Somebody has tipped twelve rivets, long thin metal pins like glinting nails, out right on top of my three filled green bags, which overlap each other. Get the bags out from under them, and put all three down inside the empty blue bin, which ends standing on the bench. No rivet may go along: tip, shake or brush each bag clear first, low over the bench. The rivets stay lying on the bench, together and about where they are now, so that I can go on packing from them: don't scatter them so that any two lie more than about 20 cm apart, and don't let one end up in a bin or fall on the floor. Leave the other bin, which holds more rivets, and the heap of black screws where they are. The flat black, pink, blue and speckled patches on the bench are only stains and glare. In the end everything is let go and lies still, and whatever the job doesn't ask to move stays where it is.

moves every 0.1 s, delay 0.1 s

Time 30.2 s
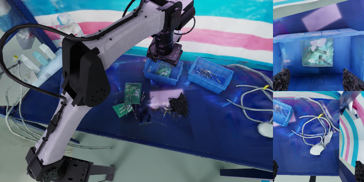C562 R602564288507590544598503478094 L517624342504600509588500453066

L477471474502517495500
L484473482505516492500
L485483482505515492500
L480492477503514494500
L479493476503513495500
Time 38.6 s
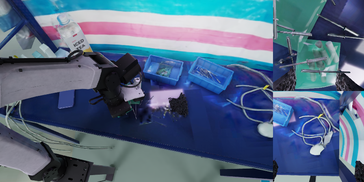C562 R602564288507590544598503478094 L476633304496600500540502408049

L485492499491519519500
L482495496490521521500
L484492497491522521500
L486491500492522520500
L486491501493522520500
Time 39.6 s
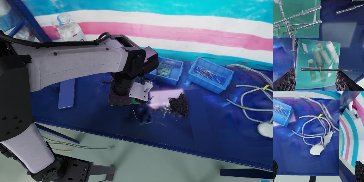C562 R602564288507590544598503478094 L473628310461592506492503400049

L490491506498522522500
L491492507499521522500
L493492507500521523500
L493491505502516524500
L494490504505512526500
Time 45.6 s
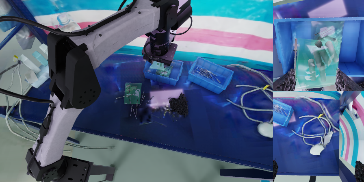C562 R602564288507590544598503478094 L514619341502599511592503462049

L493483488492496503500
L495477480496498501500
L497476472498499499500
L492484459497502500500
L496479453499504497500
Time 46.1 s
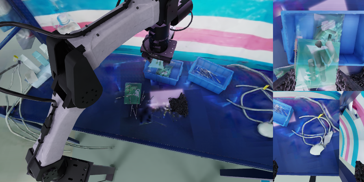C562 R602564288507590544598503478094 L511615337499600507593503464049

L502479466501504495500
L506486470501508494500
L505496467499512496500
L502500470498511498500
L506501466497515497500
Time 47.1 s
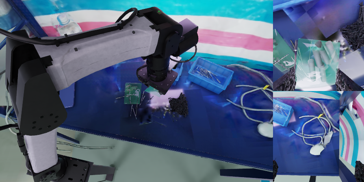C562 R602564288507590544598503478094 L509618312496600501580504440049

L503523466497519499500
L504514477498514497500
L503511480499510496500
L502511481500507495500
L500507482500505496500
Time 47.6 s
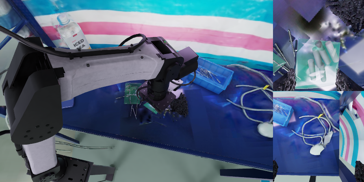C562 R602564288507590544598503478094 L507629302492600498569504427049

L498508484500503496500
L498507488501502495500
L497505490500501495500
L498505491500501496500
L501504493500501496500
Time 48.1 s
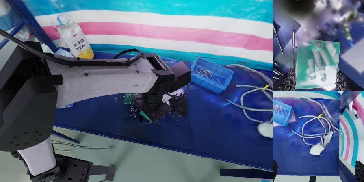C562 R602564288507590544598503478094 L503636297492600498567504426049

L500504493499500497500
L499502493
L500500493
L500500493
L500500493
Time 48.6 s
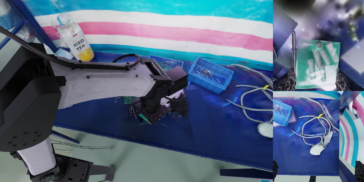C562 R602564288507590544598503478094 L502638296493600498567504426049

L502500494500500497500
L504499495500501496500
L504500495500501497500
L504500495
L503500494499500498515
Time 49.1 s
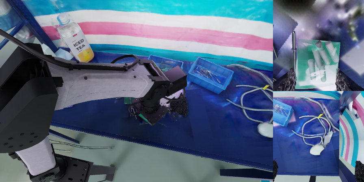C562 R602564288507590544598503478094 L502638296494600499567503426049

L503500494499500498515
L503501494499501498508
L501501493
L500500492
L500500492
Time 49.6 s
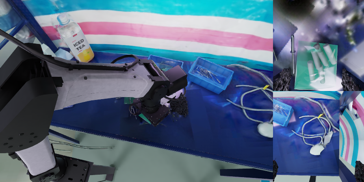C562 R602564288507590544598503478094 L503638297495600500567503426064

L500501492
L500501492
L500501492
L500501492
L500500492
L500501493
L500500493
L500500494
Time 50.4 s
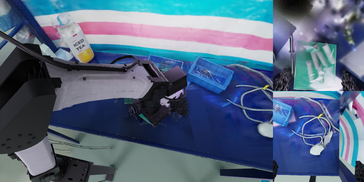C562 R602564288507590544598503478094 L503638297496600500567503426064

L500500494
L499500494
L500500494
L500500494
L499500494
L499500494
L500500494
L500500494
L499500494
L500500494
L499500494
L500500494
L499501494
L499500494
L499500494
L500500494
L500500494
L499500494
L500500494
L496500492497497501506
L492499490496493502506
L491500489496491502500
L491501490496490501500
L495503493497493500500
L498506495498495500500
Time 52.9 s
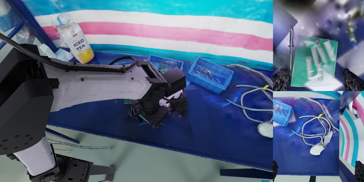C562 R602564288507590544598503478094 L502639296497600499572501430069

L498509496498497501495
L498513496498498501495
L497516496498498502495
L495520496498498503495
L494520495497498504495
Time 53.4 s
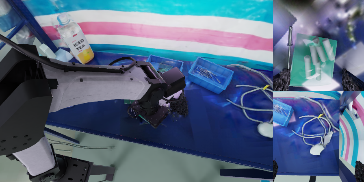C562 R602564288507590544598503478094 L503639295498600498573500432063

L494519495497499504495
L494519495497499504495
L493519495497499504495
L493520494497499504495
L493520494497499504495
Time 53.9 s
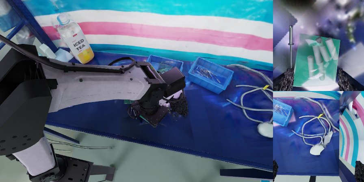C562 R602564288507590544598503478094 L503639295498600499573500432054

L493520494497499504495
L493520494497499504495
L493520494496499504495
L493520494496499504495
L493520494496499504495
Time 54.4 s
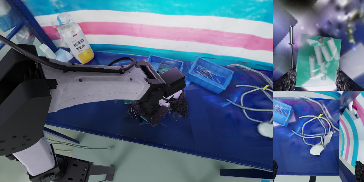C562 R602564288507590544598503478094 L503639295499600499573500432050

L493520494496499504508
L492509493496499505500
L491497493496499505500
L492491494496499504500
L494486496497499503500
L494481495497499504500
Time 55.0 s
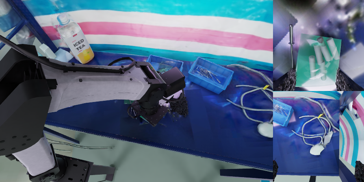C562 R602564288507590544598503478094 L502639295498600498573501432050

L495476496497499503500
L498476498
L498477498499499500500
L498481498
L499484498
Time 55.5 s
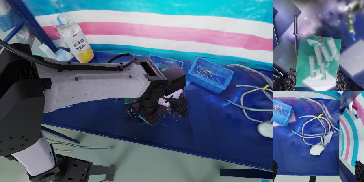C562 R602564288507590544598503478094 L501635295495600497573501432050

L499486498
L499487498
L500487499
L500487499
L500487499
L500487499
L500487499
L501489499
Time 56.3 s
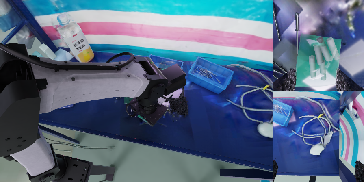C562 R602564288507590544598503478094 L501634294495600497573501432050

L500492499
L499497499
hold
hold
hold
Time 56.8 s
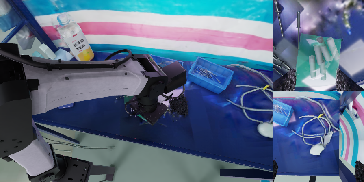C562 R602564288507590544598503478094 L501632294496600496574501432050

hold
L501489508502497500500
L501478515504494500500
L504475529504490500500
L503478538504488502500
L498489533502489504500
L496501534501490506500
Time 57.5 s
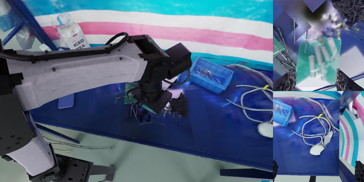C562 R602564288507590544598503478094 L506621302502600500579498439050

L495510534500490508500
L497510535501491507500
L499509542502490506500
L499511544503490506500
L499514542503491506500
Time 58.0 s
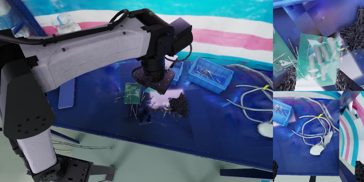C562 R602564288507590544598503478094 L510616316504600502586498449050

L498520542502491506500
L498523542501491506500
L500524542502492505500
L498526537501492506500
L495527530501493506500
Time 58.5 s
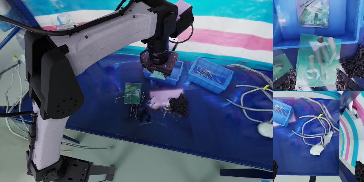C562 R602564288507590544598503478094 L513617329505600505591497458050

L495526525501494506500
L493526522500495506500
L493524519500496506500
L493522517501496505500
L493520515501497505500
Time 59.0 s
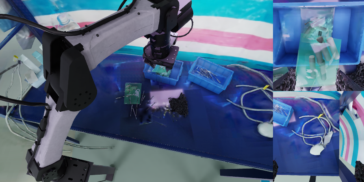C562 R602564288507590544598503478094 L515619336506600506593497462050

L494518516502497504500
L495517518502497504500
L494518519502496504500
L494519518502497504500
L492521514501497505500
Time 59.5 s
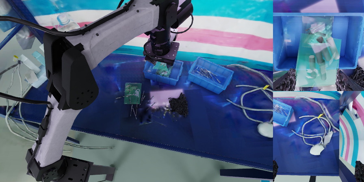C562 R602564288507590544598503478094 L516617339508599508593496464050

L492523512501498506500
L493523511501498506500
L493522511501498506500
L493522511501498506500
L493522511501498506500
L492523511501498506500
L492523510501498506500
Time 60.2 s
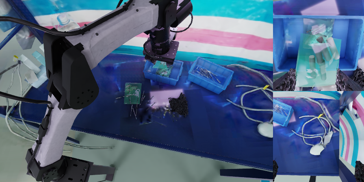C562 R602564288507590544598503478094 L516617339507599508593496465050

L493520509500498505500
L494516508501499504500
L495515508501499503500
L495515508501499503500
L495515508501499503500
L495515508501499503500
L495515508501499503500
L496514507500499503500
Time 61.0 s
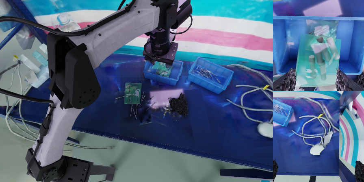C562 R602564288507590544598503478094 L515619340505600508594498465050

L497513505
L499508502
L501501502
L502498503
L502499503
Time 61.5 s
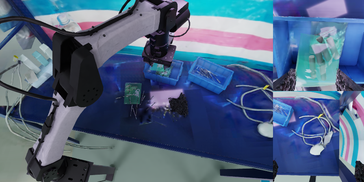C562 R602564288507590544598503478094 L513623341502600507594501466050

L502499502
L502498502
L502499502
L502499502
L506510504502501498490
L509521507502501496490
L508529506502501497490
L507528505501501497490
L507523505502501496490
L506520504502501497490
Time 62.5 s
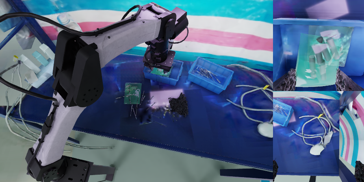C562 R602564288507590544598503478094 L514631341502600507594501466049

L505516503501501497490
L507509504501501497490
L506506503501501497514
L504505501500501498514
L503505500500501498510
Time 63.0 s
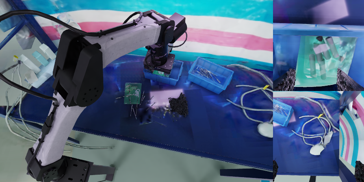C562 R602564288507590544598503478094 L514635342503600508594500466057

L502505500
L502504499
L503502500
L503502500
L503502499
L501493498499501500500
L499485495498501501500
L500475497
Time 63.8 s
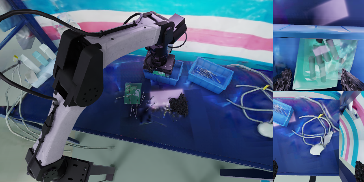C562 R602564288507590544598503478094 L514636342504600509594499467062

L500467496
L499465495
L497466493497502501500
L487467486495496499528
L477470479494491497528
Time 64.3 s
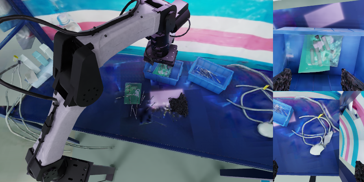C562 R602564288507590544598503478094 L516624344505599511594498467069

L465482472494489498514
L463481474497489496500
L477480484501491492500
L484488488503492491500
L484497488502492492500
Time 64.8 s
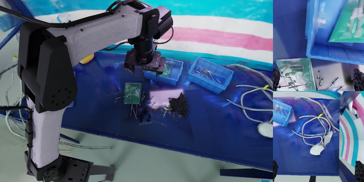C562 R602564288507590544598503478094 L499624334498600503598503478090

L484500487501493493500
L488498490501493493500
L493495493501494493500
L496493493501495493500
L498492493501496494500
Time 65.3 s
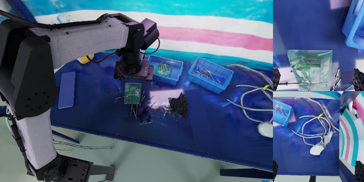C562 R602564288507590544598503478094 L489630329496600500599504487090

L500490494501497494500
L503491496500497494500
L504492497500497495500
L504494497499497495500
L503496496499497496500
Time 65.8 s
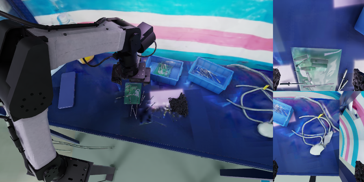C562 R602564288507590544598503478094 L487632328496600500599504491090

L503499495498497496500
L502500495498498497500
L503499495498498497500
L504499495498499497500
L504498495498499496500
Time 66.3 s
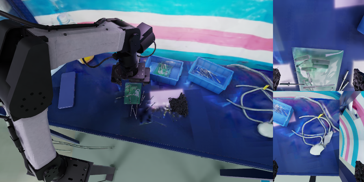C562 R602564288507590544598503478094 L486633328495600499600504493090

L504498495498499496500
L504499495498499497500
L504498495498499497500
L504498495498500497500
L504498495498500497500
L504498495498500497500
L504498495498500497500
L504498495498500497500
L504498495498500497500
L504498496498500497500
L503498496498500497500
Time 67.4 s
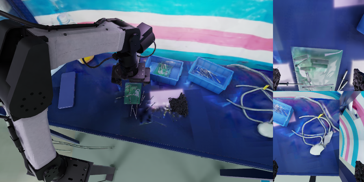C562 R602564288507590544598503478094 L487633327497600498600503493090

L502498497
L501498498
L500498499
L500498499
L500498500
